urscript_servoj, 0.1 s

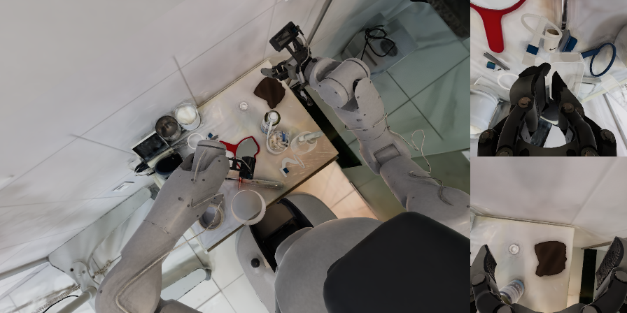R joints -53 -65 80 -111 -64 11 80, 559 -243 253, 79 12 -60, 15 -99 0, 121. L joints -22 -66 29 -95 38 -57 -36, 394 94 114, -1 -1 -100, -73 69 0, 2. Camera 313 74 995, 9 -6 -99, -57 -82 0
servoj([-0.9170, -1.1427, 1.3950, -1.9426, -1.1216, 0.1883, 1.3966]) # right
rq_move(0) # right
servoj([-0.3784, -1.1530, 0.5126, -1.6583, 0.6619, -0.9881, -0.6208]) # left
rq_move(252) # left

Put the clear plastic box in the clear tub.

servoj([-0.4726, -1.1183, 0.5621, -1.7926, 0.7802, -1.0001, -0.5047]) # left
rq_move(255) # left
